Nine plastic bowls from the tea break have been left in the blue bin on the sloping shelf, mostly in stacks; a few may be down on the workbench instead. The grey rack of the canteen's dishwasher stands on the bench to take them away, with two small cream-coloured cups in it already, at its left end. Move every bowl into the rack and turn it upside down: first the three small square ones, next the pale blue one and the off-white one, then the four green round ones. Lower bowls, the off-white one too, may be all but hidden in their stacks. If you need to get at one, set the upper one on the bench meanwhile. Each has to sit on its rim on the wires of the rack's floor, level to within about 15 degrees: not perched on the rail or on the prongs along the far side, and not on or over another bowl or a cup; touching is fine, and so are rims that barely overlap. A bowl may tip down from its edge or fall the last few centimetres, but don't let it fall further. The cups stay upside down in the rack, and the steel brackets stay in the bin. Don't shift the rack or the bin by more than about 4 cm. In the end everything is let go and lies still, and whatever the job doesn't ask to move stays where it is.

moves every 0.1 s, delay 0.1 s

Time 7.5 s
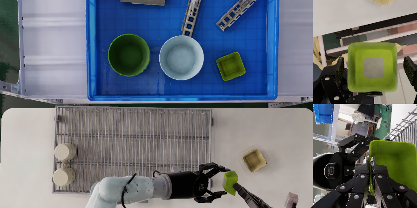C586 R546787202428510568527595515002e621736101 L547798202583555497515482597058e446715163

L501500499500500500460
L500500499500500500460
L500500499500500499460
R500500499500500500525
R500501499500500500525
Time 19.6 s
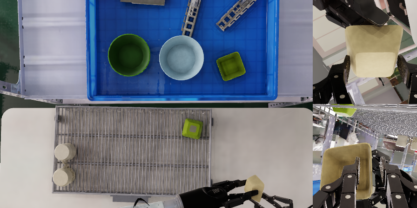C586 R563800192421535551454521414025e642720110 L566794200596518520475590537059e460738143

R521498493 L485497505501499501490
R527497490 L478495506502500502490
R520492498502498498500 L473499510506505508490
R511487507505496497500 L472502515509510513490
R500476521511490493500 L471504520512512516490
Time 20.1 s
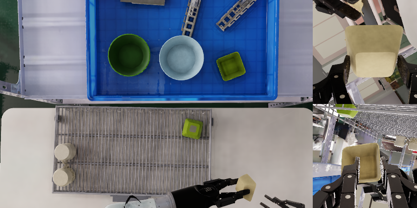C586 R572797190421535550456524414025e644717111 L558794201596525516471586542059e455734146

R494471529515486489500 L471508521513513518490
R489462542520483486500 L470510519513513520490
R486462545522481482500 L471509521514513520490
R485459549524481481500 L469506522516514519490
R487460549523482481500 L467503522515514518490
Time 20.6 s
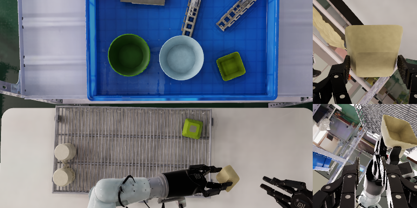C586 R566777211417542538495561421025e648706128 L543802208583556500460559570059e450719162

R486459547522484482500 L466500521515515518490
R485457547522485483500 L464499520514517518490
R484456545521486483500 L466503517512517518490
R483454544520488483500 L471507515510516518490
R483454544521489482500 L478513513510516518490
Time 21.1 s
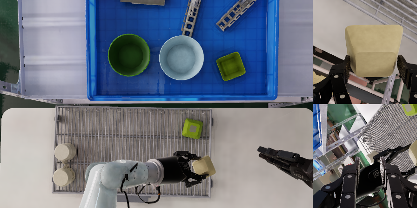C586 R558754235424555535536580452025e646691147 L524807215558581494469528591059e452707173

R483455545523489481500 L484517514510515518490
R484459549524489479500 L495520516511514516490
R484462553524490477500 L503521517511514514490
R485473559524492475500 L513519513509513510490
R486484562524492473500 L518518511508510506490
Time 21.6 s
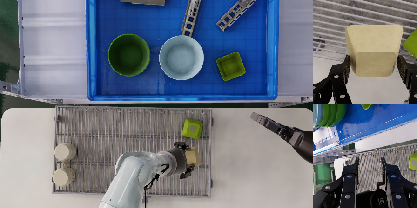C586 R551736258439565546569572490025e636677163 L518818222534594499485506599059e460703178

R490504561520494472500 L515519506505505503490
R492516560516496473500 L508523498
R496526544510497478500 L503523496
R498527532507498484500 L501521497
R500522519503500491500 L503514498
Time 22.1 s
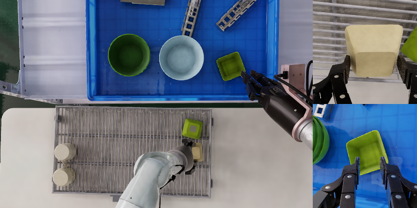C586 R548741286465572561593534513025e615670179 L521827224529596503492499600059e468707179

R498517509501500497500 L504509498
R499507504 L503504499
R501504501 L502501499
L502500499
L502500499
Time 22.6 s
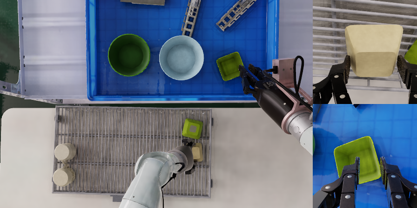C586 R548746289469572562595529514025e609672181 L521830224529596503492500600059e470709178

L502500499
hold
hold
hold
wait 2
R499505503 L500500500500500500517
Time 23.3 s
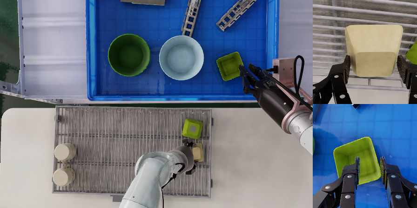C586 R548746290469572562595529514025e609672181 L522830223530595503492500600059e470709178

R497510506 L499501501500500500517
R496516510 L499501501500500500515
R495520513499499500500 L499501500500500500505
R496516509
R495509505
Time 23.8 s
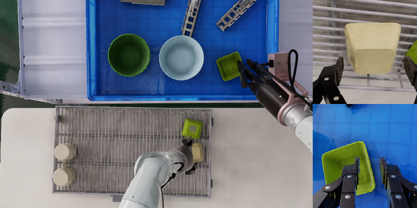C586 R548753294469573562595527515025e603676182 L522831224530595503492500600074e470709178

R497503503500500501474
R498501501500500501474
R499500500500500501485
hold
hold
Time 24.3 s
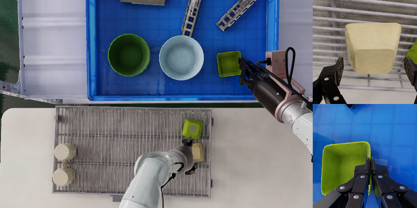C586 R547755296468572562595529515002e600677183 L522831224530595503492500600074e470709178

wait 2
R500498499 L500495500
R499495499 L500490500
R499488498 L497476501499498500500
R500481499 L495465503498494499500
R499476495498502507499 L495465506492478495509
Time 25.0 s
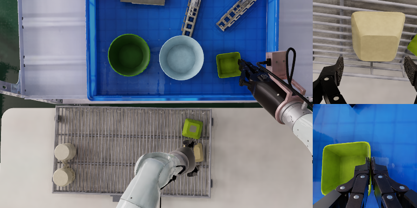C586 R546751294468572561594530515002e603676182 L524822223532595501487503599074e466706179

R497475489496505514499 L495471506486462492509
R496475483493507520499 L494476506482456491506
R494477479490507523499 L495477505481457490500
R495482475488507524499 L495477506480458490500
R495484473487507524499 L494477505479458490500
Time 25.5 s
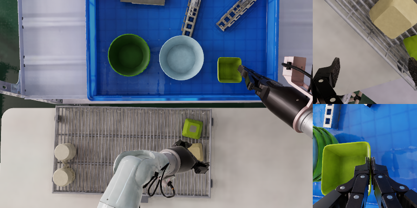C586 R543741287452567557581558500002e613676179 L525810225546589500431535564083e458702178

R496487471485507523499 L494477506477459489500
R496488470484507523499 L494476505477461488500
R495490468483507523499 L493475506475460488500
R496494467482506522499 L493475505474461488500
R496498465481506521499 L493477504472462487500
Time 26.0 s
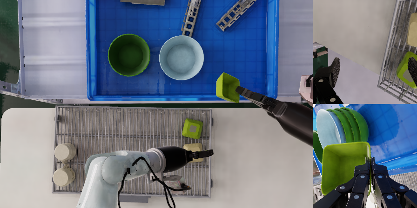C586 R540735271432556547548583470002e625682172 L525796227563577503424563481083e451701175

R496502464479506521499 L494476503472464486500
R496508464478505519499 L493477503470465487500
R496511464477506519499 L493477503469466486500
R496515466476507519499 L494477505469467485500
R497520467476507518499 L494478504468468485500
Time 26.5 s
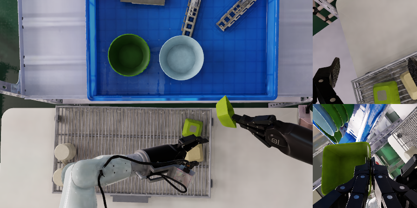C586 R537739251416543535508572431002e631694163 L525781230578561511483538409083e443702171

R496521470475507518499 L494478504466469485500
R497522473475508518499 L495477504466471484500
R497522477476509517499 L495476504466472482500
R497522478477509516499 L494477504466473481500e487509483
R499519483480508514499 L494478504465475481500
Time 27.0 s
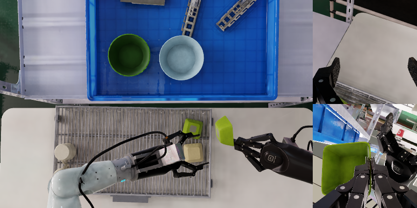C586 R536750238410530531481537409002e633706155 L525769232586547520534478408083e438704165

R500517487482507512499 L495477503464477480500
R498512490486505510499 L495477503465479479500
R497510491489504507499 L494478504466481479500
R498506494493503505499 L495484502471485482500
R499503497496502503499 L496487502477489486500
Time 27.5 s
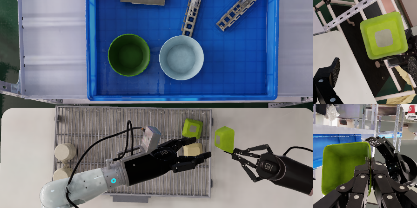C586 R535758232409522534467507406002e631714149 L524756235591530530540417462083e433707159

L497493500485493491500
R499498501 L497496500491496494500
R499499502 L498499499495498497500
hold
hold
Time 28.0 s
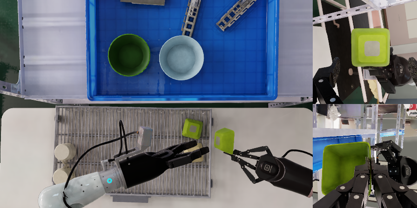C586 R535759231409522534466503406002e631715148 L523753235591525533531406484083e432708156

hold
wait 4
L507502503
L513504506
L527508509
L537511511
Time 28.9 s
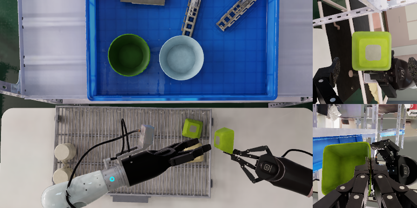C586 R535759231409522534465504406002e631715148 L527755238590525534532406485083e434709157

L534507508
L525504505
L513502502500501500460
L506502500500501501460
L501502501500500501460
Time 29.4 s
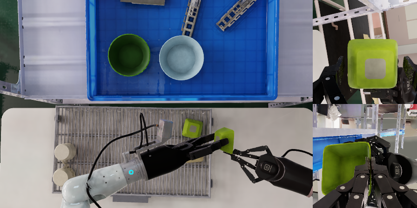C586 R535759231409522535465504406002e631715148 L537756240591525533531406485066e439712160

L501501501501500501460
L500501500500500500460
L500502499500500500460
hold
hold
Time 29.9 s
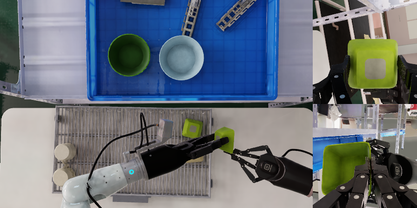C586 R535759232409522535465504406002e631715148 L537756240591525533531406484059e439712160

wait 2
R500500499500500500525
R500500499500500500525
R501501500500500500519
R502502501500500500505 L501498500
R503501501 L496496500
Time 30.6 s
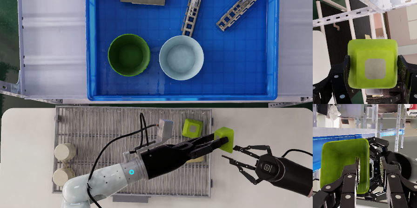C586 R535759231409522534466504406025e631715148 L537757240591525534532406484059e439712160

R504499500 L490494499
R510499499 L484498500502501503490
R515500498 L481502499504503506490
R521500497 L485514493508507513490
R524499496 L490523489512510519490
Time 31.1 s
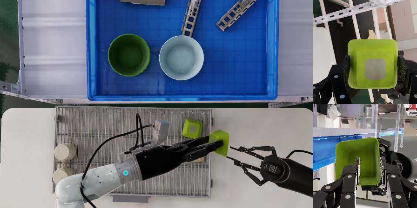C586 R539759230408521534466504406025e632715148 L532759238591530530537410479059e438709161

R525499498499502498500 L493532481516516523490
R524499499498502496500 L492538476519520526490
R521501500498502496500 L492543472518522525490
R518503500498502496500 L493543470517524524490
R512503500498501497500 L493548469515525523490
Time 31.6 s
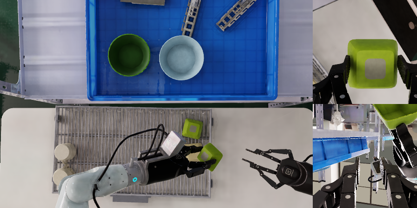C586 R550758229410526536464502407025e637711145 L527781225578560514555443439059e436702164

R509503500 L497547470516527522490
R505502500 L498546471516528522490
R503502500 L500543471516530521490
Re504496498 L501541472515532519490
Re504496498 L502540471514533518490
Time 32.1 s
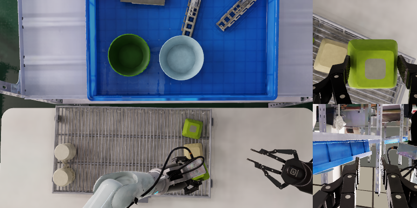C586 R553759228411528536463502407025e639709145 L522807209551586503530485406059e440700169

R502500501 L503536476509526514490
R502501501 L504532480505520510490
R501502500 L503531490503510505490
L503531495e512522495
L500524498
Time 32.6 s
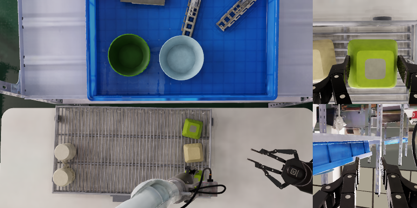C586 R553759229411528536463502407025e639708145 L521826201534594500496502400058e450704173

L500517496
L500508499
L500503502
L500500502
hold
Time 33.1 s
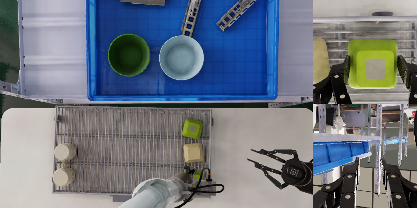C586 R553759229411528536463502407025e639708145 L521831200534594499497501400058e452709172

hold
hold
L500501500500500500517
L499501500500500500517
L499501500500500500515
L499501500500500500505
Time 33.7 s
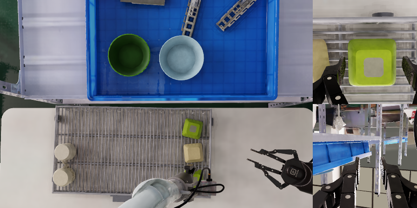C586 R553759229411528536463502407025e639708145 L521831200534594499497501400072e452709172

L499494500
L499487500
L498475503
L497466505
L494457517504500496460
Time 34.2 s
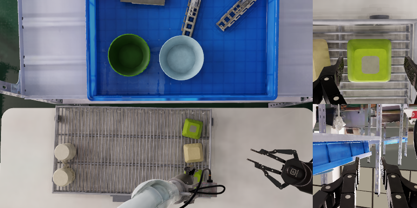C586 R553759229411528536463502407025e639708145 L521823199534594499497500400074e447704171

L492452527507499492460
L486447536508496489462
L487442540509495486481
L485440544510493486492
L484442542510493486500
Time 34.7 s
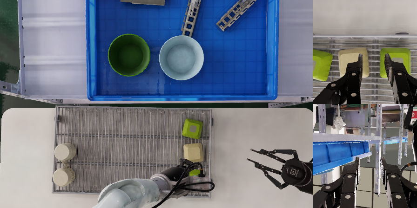C586 R553759229411528536463502407025e639708145 L520798214552585511501512401027e435696166

L484441540510493486500
L481444540509491487500
L480445537509491489500
L481444536510492490500
L483443538511493490500
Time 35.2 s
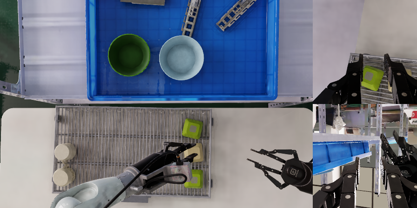C586 R553759229411528536463502407025e639708145 L516767234569566531517527405026e424692156

L483444539512492491500
L485448543513492492500
L489450544514493492500e501509496
L490459550513492491500e507516503
L492470554512491491500
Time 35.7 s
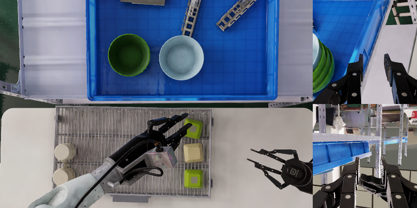C586 R553759229411528536463502407025e639708145 L509735260572540556537546419026e422694152

L495489548508491493500
L497500542506492494500
L503509526503496496500
L508512514
L508508504
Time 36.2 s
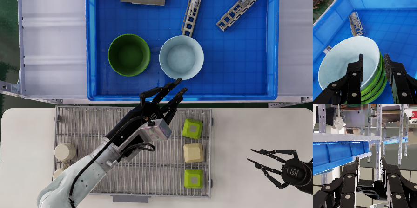C586 R553759229411528536463502407025e639708145 L507733277568528567549550429026e427701156

L505502501
hold
hold
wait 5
L502503504
L505507508
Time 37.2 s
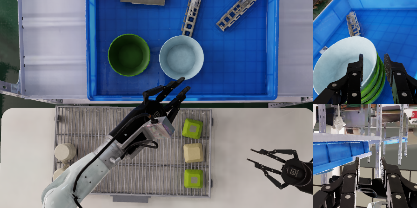C586 R553759229411528536463502407025e639708145 L509735278569528567549550428026e430703158

L512512513
L517516516
L516513513
L513508509
L507503505500500500474
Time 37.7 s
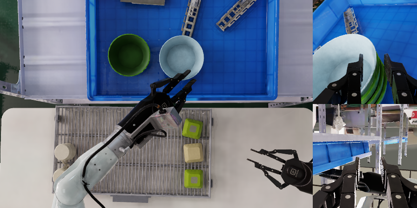C586 R553759229411528536463502407025e639708145 L514741285569528567549550428026e437706163

L503501502500500500474
L500500500500500501485
L500500500500500500493
L500499500501500500493
L499499500500500500493
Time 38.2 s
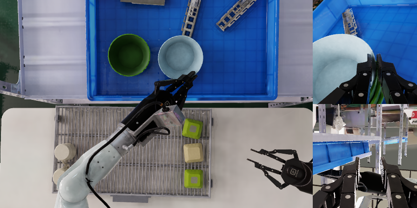C586 R553759229411528536463502407025e639708145 L515741285569528567549550428007e438706164

hold
hold
hold
hold
L500495498
L500490497
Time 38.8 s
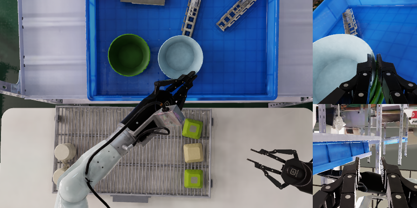C586 R553759229411528536463502407025e639708145 L515741285569529567549549428007e437706164

L500478493
L500470490
L495468480498500495493
L489471471494500489493
L483477456487499483493
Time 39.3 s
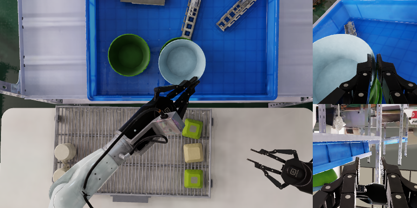C586 R553759229411528536463502407025e639708145 L515728276572526565553541426007e428700156

L481480445483498479493
L478486439477497477493
L477494437470496475493
L478506445465494473493
L478517453462491472493
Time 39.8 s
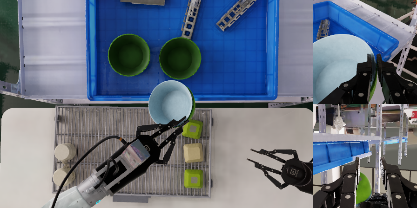C586 R553759229411528536463502407025e639708145 L508719251578520559562484424007e416696139

L478536467460488473493
L478549477459486474493
L478560489461484475493
L479566495463483475493
L482571500465481475493
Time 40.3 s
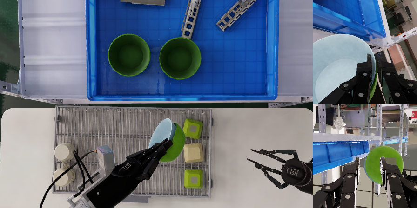C586 R553759229411528536463502407025e639708145 L496740239573525563545412483007e412695127

L487571502468481475493
L490572504470480474493
L491572506471478473493
L493569506472476470493
L494568506473474469493
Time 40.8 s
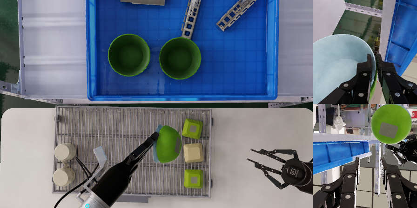C586 R553759229411528536463502407025e639708145 L489769243561530573500408538007e417707125

L493565506475473468493
L493563504477473467493
L492564502478473467493
L493565500478473467494
L499558498485481476494
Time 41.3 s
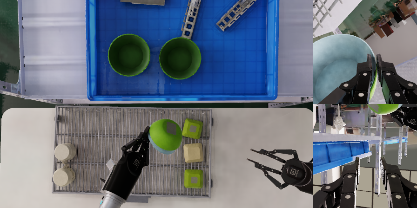C586 R553759229411528536463502407025e639708145 L481800248540536584431451554007e430726123

L503551498492489486494e536526510
L505535500496495494494
L506521502
L506509503
L504506502
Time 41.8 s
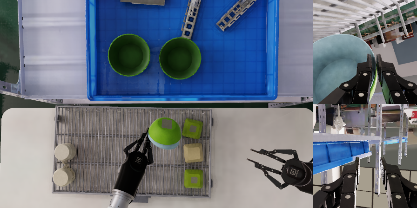C586 R553759229411528536463502407025e639708145 L480819247533541585417470547007e444736127

L504501502
L503501501
L503500500
L503500500
L503500500
